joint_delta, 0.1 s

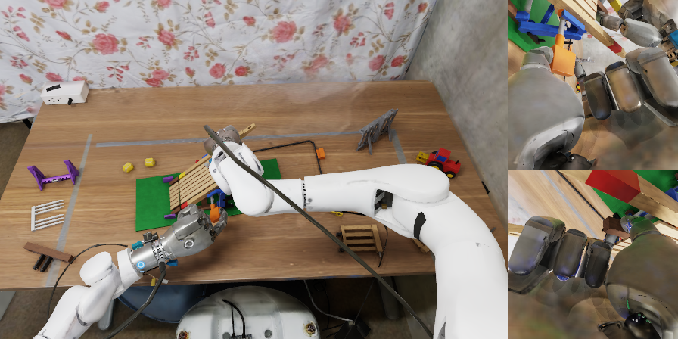R joints 11 -25 -96 -108 -47 -59 52, 571 43 132, 12 -20 -97, -99 -8 -10, 8, tips -38 -157 235, -38 -173 237, -19 -147 138, 2 -149 134, 22 -157 126. L joints 72 45 20 -105 122 4 45, 442 73 98, 89 -25 -37, 7 -74 67, 30, tips -72 149 226, -73 190 227, -35 155 127, -17 158 124, 2 165 116. Camera 33 -8 896, 56 -3 -83, -6 -100 0

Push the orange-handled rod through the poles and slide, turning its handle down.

R500500500500499501500492t500501500i500500500r500500500l500500500 L486495502510498494501470
